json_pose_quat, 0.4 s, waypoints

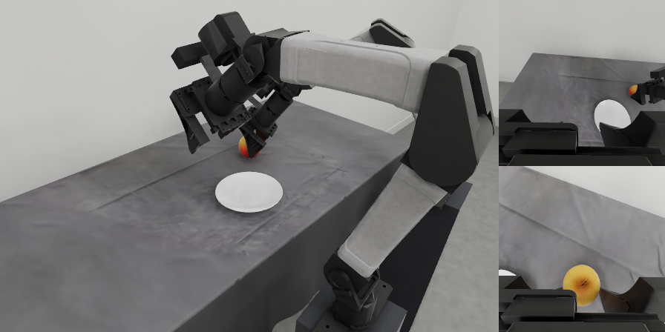R 477 -71 31, 56 21 -80, 36 -93 0, 74. L 340 245 235, 75 -2 -67, -2 -100 1, 74. Camera -105 647 557, 55 -64 -54, -76 -65 0
{"right": {"position": [0.477, -0.071, 0.031], "rotation": [0.057, -0.933, -0.174, -0.311], "gripper": 0.074}, "left": {"position": [0.340, 0.245, 0.235], "rotation": [0.009, 0.913, -0.004, 0.408], "gripper": 0.074}}

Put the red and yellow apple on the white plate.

{"right": {"position": [0.495, -0.065, 0.030], "rotation": [0.057, -0.928, -0.173, -0.325]}}
